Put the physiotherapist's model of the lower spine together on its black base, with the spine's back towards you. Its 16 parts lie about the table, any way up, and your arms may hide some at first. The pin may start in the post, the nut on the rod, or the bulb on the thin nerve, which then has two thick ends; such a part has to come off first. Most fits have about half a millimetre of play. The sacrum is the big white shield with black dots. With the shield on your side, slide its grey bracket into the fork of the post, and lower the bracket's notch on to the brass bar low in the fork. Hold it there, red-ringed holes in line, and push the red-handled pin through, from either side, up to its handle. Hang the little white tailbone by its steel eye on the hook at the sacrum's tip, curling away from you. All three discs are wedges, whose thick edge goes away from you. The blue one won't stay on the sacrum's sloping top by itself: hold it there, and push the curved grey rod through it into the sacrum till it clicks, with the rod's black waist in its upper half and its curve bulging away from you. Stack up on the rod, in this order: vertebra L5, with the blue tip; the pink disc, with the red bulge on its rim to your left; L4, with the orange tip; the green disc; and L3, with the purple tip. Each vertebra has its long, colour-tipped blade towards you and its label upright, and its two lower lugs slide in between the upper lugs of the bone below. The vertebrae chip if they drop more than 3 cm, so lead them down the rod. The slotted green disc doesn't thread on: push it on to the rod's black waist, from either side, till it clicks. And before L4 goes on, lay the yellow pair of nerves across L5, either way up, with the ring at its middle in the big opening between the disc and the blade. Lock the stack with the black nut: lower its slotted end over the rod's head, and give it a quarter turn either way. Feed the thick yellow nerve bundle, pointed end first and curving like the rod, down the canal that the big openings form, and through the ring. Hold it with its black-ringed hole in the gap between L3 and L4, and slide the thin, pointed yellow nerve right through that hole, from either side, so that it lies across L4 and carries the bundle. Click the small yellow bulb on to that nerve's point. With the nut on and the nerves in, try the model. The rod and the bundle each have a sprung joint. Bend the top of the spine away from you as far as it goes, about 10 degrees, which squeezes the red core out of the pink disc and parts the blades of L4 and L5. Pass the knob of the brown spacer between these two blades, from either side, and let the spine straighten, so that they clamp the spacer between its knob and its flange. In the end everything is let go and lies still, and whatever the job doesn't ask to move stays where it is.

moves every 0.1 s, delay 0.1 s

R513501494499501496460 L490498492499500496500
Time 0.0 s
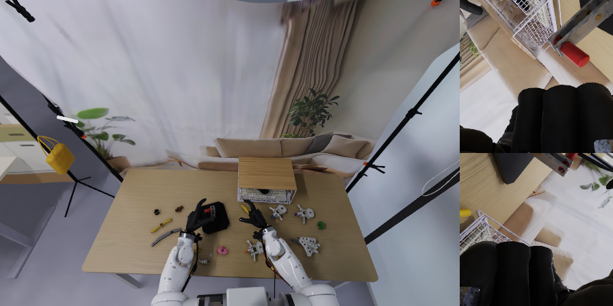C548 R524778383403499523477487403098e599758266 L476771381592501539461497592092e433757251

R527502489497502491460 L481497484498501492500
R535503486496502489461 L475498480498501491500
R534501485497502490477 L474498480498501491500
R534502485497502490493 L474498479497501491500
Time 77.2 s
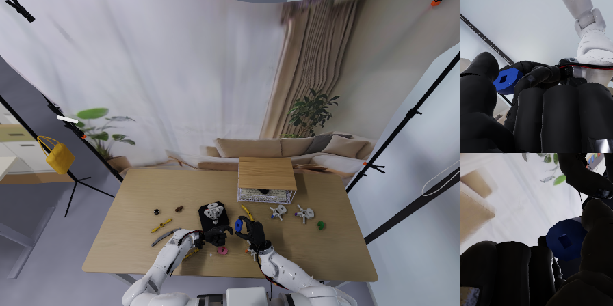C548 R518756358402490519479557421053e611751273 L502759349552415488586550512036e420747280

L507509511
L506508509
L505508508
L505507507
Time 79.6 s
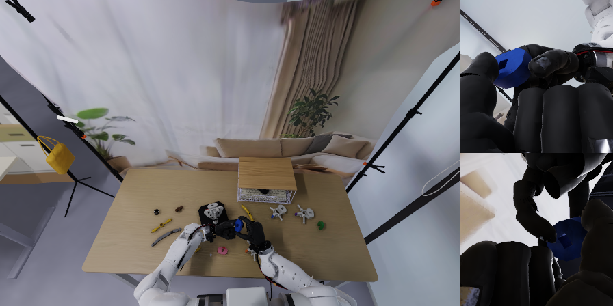C548 R517756358402490519479557421053e611751273 L514754355552415489585550513033e427750285

L501498506499500500488
L501497507500500500491
L501497504500500500489
L500498503500500500491
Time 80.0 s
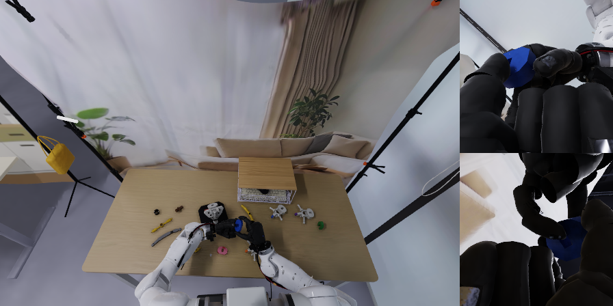C548 R518756358402490519478557421053e611751273 L515754356552415489585551512019e428750286

L500498503500499499493
L500498502500499499493
L500498502500499500493
L500498502
L500498502
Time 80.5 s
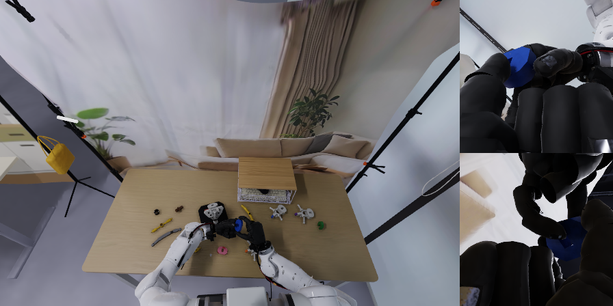C548 R518756358402490519478557421053e611751273 L515754356552415489585551513019e428750286

L500499502
L500499502
L500499502
L499499502
L500499502
L500499502
L500499502
L500499502
L500499502
R500500499500500500504 L500499502
L499499502
R500500499500500500514 L499499502
hold
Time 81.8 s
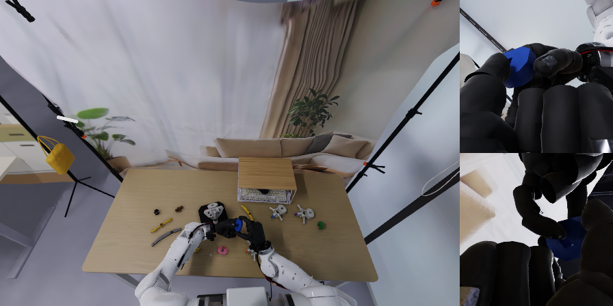C548 R518756358402490519478557421054e611751273 L515754356552415489585551513019e428750286

R500500499500500500494
R500500500500500500490
hold
hold
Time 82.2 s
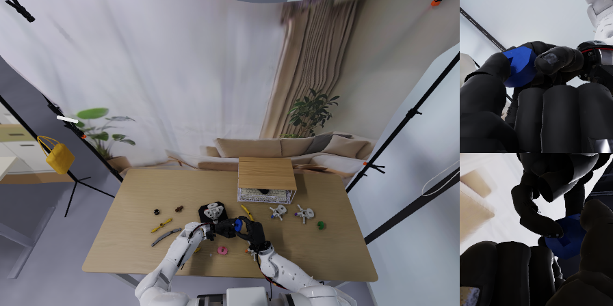C548 R517756358402490519478557421053e611751273 L515754357552415489585551513019e428750286

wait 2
R500502502500500500508
R501504503500500500508
R501505503500500500511
R501505503500500500509
